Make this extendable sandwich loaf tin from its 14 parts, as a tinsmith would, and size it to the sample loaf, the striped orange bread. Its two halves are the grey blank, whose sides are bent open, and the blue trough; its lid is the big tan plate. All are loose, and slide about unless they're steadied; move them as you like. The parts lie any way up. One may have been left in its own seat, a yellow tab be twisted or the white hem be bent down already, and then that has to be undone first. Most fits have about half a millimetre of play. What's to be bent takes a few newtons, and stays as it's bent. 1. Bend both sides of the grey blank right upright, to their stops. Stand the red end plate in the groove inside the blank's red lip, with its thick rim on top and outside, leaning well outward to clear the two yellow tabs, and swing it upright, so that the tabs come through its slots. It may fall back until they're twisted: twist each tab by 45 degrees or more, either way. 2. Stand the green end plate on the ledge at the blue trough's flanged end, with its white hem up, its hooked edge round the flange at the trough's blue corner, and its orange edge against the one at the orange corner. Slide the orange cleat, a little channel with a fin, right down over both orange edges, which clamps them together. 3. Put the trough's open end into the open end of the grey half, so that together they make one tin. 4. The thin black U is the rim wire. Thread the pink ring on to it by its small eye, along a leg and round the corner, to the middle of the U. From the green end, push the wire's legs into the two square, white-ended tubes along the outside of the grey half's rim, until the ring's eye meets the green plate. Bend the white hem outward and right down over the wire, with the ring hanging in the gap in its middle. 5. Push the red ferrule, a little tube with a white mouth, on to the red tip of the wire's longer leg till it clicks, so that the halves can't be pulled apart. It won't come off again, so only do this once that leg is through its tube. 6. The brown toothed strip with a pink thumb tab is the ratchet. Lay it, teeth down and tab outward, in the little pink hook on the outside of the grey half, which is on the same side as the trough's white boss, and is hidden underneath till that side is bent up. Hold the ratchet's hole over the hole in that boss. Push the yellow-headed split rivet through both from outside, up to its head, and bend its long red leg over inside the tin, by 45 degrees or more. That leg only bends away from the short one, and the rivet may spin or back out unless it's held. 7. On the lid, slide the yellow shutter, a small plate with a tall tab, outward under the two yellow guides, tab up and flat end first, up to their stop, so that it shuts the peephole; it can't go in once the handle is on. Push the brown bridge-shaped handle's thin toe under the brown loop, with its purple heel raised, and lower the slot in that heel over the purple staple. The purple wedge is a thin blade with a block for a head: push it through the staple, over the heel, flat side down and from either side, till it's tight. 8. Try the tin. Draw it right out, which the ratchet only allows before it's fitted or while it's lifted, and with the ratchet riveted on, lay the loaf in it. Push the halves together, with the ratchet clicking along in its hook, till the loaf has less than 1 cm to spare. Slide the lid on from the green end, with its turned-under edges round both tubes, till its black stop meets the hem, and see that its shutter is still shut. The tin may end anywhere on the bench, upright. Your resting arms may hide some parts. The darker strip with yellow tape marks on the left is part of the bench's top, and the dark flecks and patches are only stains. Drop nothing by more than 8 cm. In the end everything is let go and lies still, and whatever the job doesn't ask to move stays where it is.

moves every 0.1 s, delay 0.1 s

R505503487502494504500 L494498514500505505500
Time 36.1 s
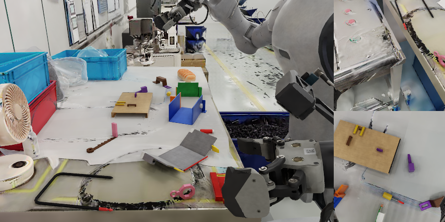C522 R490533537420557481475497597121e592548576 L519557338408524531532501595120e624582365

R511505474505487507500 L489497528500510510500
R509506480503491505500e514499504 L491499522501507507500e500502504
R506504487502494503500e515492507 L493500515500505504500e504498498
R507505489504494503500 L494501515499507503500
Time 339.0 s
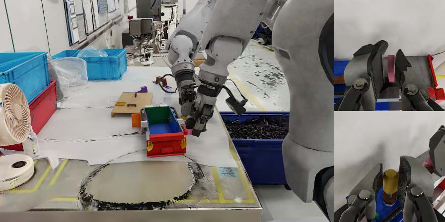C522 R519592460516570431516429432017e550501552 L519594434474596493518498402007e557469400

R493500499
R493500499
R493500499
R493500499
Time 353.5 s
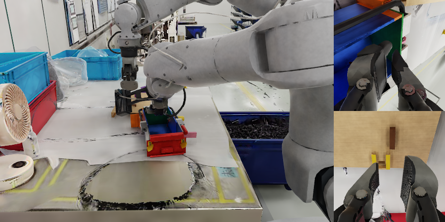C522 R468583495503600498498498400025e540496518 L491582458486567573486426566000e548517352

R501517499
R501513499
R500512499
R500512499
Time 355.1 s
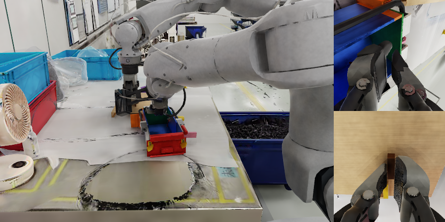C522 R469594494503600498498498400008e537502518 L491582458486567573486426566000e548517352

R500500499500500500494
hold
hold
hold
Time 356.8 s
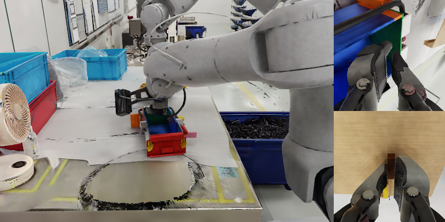C522 R493581509502600498474499404008e553482539 L491582458486567573486426566000e548517352

R515507511499505500494
R514513511499505501494
R517515512500505500494e507497507
R513512510500504500494e505495501
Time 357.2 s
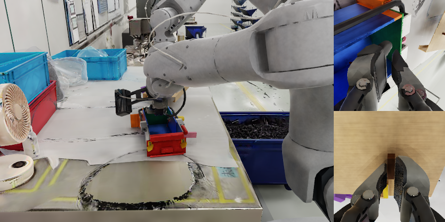C522 R499586512503600496467497406008e557481544 L491582458486567573486426566000e548517352

R506506507
R502506504
R500508502
R501509502
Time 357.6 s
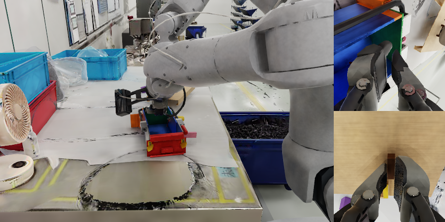C522 R501589514502600497466498406008e557481544 L491582458486567573486426566000e548517352

R501508501500501500494e497498493
R500506501e497497492
R499505502
R499505501
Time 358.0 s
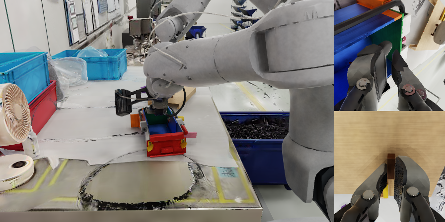C522 R502592514502600497465498406008e556481543 L491582458486567573486426566000e548517352

R500506501
R500504501
hold
Re500497496
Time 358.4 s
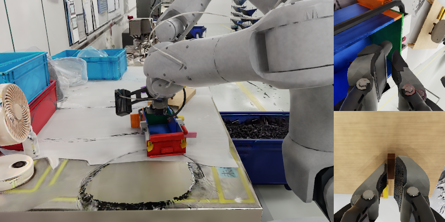C522 R502594515502600497465498406008e555482543 L491582458486567573486426566000e548517352

Re500497496
hold
hold
hold
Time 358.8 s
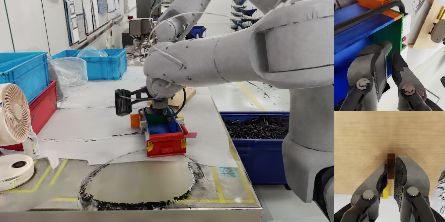C522 R502594514502600497465498406008e555481542 L491582458486567573486426566000e548517352

R499500500500501500514
R500500501500501500513
R500500501500500500511
R500500500
hold
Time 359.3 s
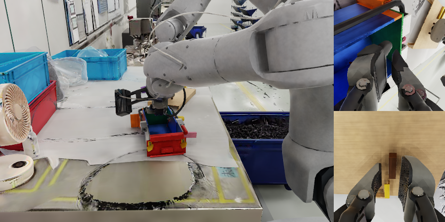C522 R502594515502600497464498407020e556481542 L491582458486567573486426566000e548517352

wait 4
R500491499
R500483499
R500475504500503501500
R502472509500505500500
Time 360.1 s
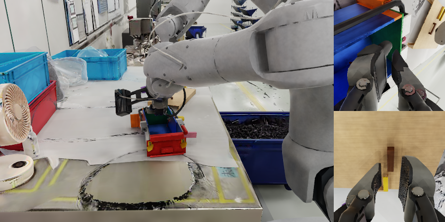C522 R502588515502600497463498407020e558478543 L491582458486567573486426566000e548517352

R505482517500512500500
R507493525500517501500e514491507
R510499528500519500500e514492507
R509498530501519500500
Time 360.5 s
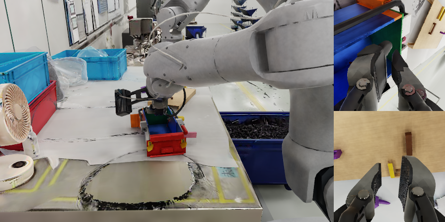C522 R505584523501600496445498417020e564475545 L491582458486567573486426566000e548517352

R509498529500519500500
R510499529500519500500e512492503
R510499528500519500500e511489497
R509498531501519500500
